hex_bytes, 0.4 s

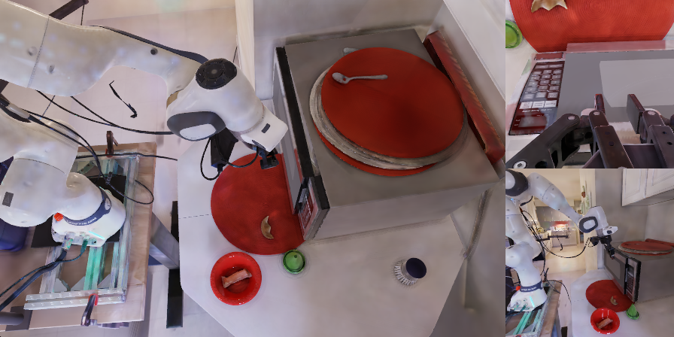R 47 737 411, 33 94 4, -9 -1 100, 28. Camera 1028, -1 89 46, 100 1 0

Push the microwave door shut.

6CC80C8E07FD8057F0ADB
